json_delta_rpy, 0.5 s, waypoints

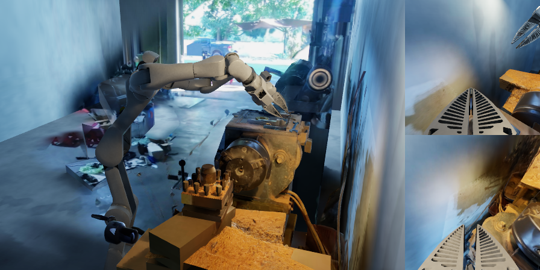R 670 -362 470, 64 39 -66, -71 -3 -71, 24. L 716 -41 419, 55 -77 -33, -83 -54 -11, 5. Base. Camera 453 -1864 905, -8 94 -34, 100 9 0

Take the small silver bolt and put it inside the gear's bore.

{"right": {"position": {"x": 0.0, "y": -0.1, "z": 0.0}, "rotation": {"roll": -0.1, "pitch": 0.0, "yaw": -0.1}}, "left": {"position": {"x": -79.6, "y": 136.2, "z": -60.8}, "rotation": {"roll": 5.5, "pitch": 12.6, "yaw": 9.1}, "grip": 0.00}, "base": {"forward": -0.2, "left": 0.0, "turn_left": 0.0}}
